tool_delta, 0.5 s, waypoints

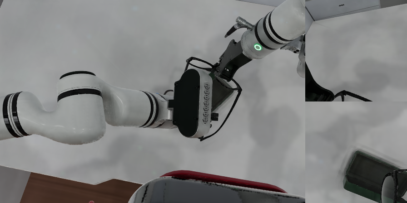R 141 644 314, -30 95 10, -37 -2 -93, 4. L 121 640 204, 66 73 17, -7 29 -95, 1. Camera 812, 0 94 35, 100 0 0

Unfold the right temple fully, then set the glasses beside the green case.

R513493496497505481496 L469487437500498500514
